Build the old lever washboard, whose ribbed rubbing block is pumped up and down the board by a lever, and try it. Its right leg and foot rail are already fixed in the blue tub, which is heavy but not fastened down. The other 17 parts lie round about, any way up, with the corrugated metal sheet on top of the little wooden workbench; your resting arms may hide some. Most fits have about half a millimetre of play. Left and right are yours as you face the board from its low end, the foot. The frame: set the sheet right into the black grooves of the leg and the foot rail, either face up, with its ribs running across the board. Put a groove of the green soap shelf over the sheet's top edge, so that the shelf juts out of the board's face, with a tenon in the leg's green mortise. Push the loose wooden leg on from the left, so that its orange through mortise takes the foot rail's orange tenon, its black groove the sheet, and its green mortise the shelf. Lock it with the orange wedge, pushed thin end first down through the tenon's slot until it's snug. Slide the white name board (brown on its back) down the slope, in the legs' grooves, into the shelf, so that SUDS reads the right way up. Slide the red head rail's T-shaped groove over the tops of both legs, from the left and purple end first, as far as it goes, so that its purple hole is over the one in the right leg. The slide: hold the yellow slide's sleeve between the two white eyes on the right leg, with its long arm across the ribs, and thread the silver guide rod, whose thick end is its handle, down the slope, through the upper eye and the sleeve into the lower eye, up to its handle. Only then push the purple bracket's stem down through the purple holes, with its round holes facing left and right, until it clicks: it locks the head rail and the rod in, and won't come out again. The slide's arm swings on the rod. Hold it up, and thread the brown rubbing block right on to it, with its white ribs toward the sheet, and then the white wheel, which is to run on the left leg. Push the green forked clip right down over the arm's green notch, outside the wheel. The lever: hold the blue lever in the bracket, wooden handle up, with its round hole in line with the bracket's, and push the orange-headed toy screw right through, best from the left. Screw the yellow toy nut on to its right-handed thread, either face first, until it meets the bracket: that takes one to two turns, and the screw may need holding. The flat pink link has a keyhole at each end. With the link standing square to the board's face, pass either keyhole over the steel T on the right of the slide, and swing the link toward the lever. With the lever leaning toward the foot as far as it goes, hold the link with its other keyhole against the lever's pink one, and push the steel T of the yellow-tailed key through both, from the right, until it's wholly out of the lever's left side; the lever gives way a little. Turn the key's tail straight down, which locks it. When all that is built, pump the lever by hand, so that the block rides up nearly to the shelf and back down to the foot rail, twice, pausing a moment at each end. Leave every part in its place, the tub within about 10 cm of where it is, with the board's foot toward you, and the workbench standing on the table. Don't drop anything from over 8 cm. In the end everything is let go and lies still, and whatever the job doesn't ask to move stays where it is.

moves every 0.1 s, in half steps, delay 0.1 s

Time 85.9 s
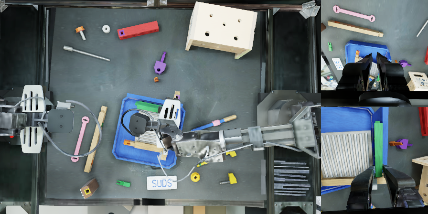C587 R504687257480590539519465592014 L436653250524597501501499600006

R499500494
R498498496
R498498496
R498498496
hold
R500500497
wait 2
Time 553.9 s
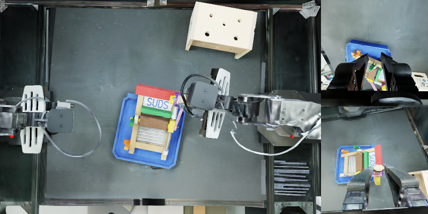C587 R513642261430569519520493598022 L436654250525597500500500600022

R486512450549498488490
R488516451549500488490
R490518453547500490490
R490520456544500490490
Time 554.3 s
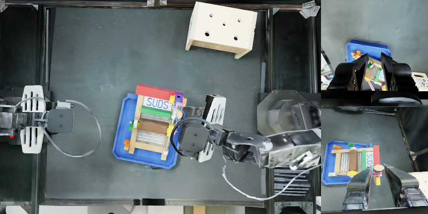C587 R512644252434565537517465592022 L436654250525597500500500600022

R490524456544502490490
R490526458546502491490
R492530460546502491490
R492528465542504493490
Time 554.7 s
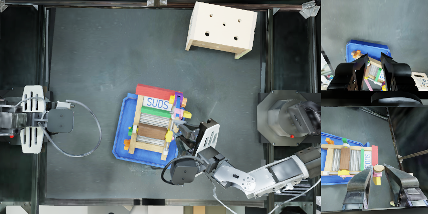C587 R510649244437557553513440579022 L436654250525597500500500600022

R494526472535504495490
R495522481529504496490
R497512487517504498490
R498510490513506500490
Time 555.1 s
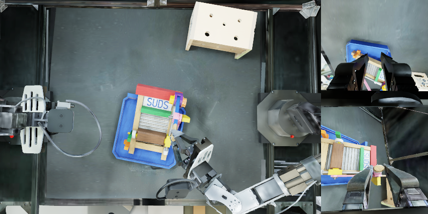C587 R509653240439548562510426567022 L436654250525597500500500600022

R498510493513506500490
R499510492513504500490
R499510492513504500490
R499510492513506500490
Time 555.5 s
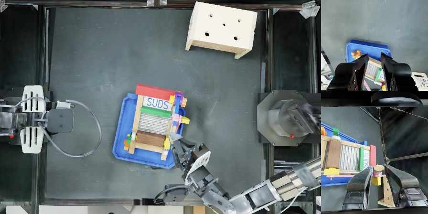C587 R509655238439544566509421561022 L436654250525597500500500600022

R499512492513506500490
R501506496510504500490
R502502501506504502490
hold
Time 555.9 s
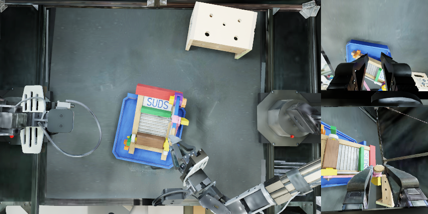C587 R508656237440541569509418557022 L436654250525597500500500600022

hold
hold
hold
hold
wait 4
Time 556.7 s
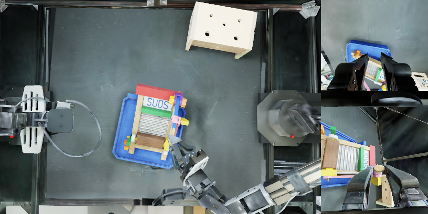C587 R508656237440540569510418556022 L436654250525597500500500600022

hold
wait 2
R505486512485502503490
R507472523469502506490
R509462533458502510490
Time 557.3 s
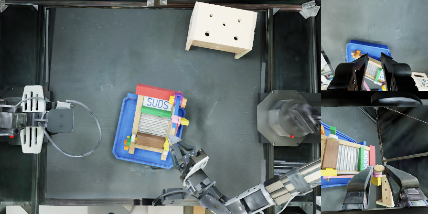C587 R508655239440544567510422561022 L436654250525597500500500600022

R511460537456502510490
R511464540454502509490
R513466541454502509490
R513470544454504509490
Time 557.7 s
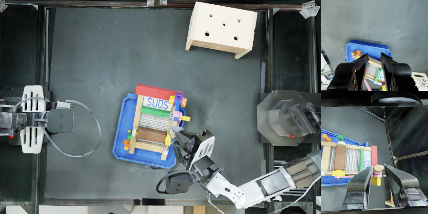C587 R509649245437557553513441580022 L436654250525597500500500600022

R515472545456504510490
R513476547456502510490
R513480547456502510490
R514484550454502509490
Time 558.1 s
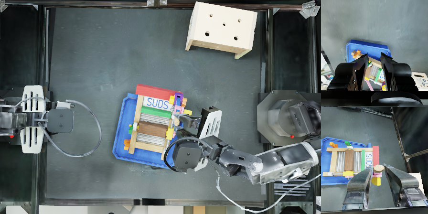C587 R511644252434566536516465592022 L436654250525597500500500600022

R514486550454502509490
R509492533469502506490
R509496530473504504490
R508498525475500505490
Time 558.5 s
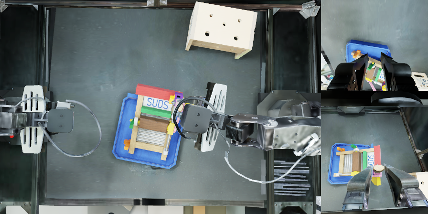C587 R512642259432569523518486597021 L436654250525597500500500600022

R509498530473502504490
R506500521482502503490
R506502515485500503490
R504500514487500503490
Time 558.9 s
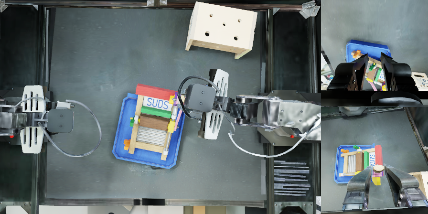C587 R513642263430570514519499598021 L436654250525597500500500600022

R505502517485500503490
R505502517485500503490
R505502517485500503490
R506500515486500501490
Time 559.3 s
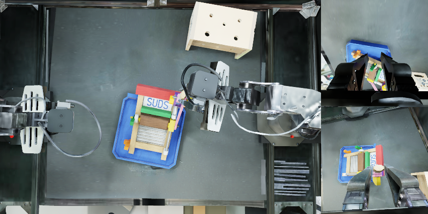C587 R514642266429570508519508598021 L436654250525597500500500600022

R502502510492500501490
R502502504
hold
hold
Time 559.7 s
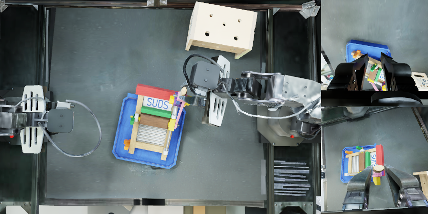C587 R514642267428570506519512597021 L436654250525597500500500600022

hold
hold
hold
hold
hold
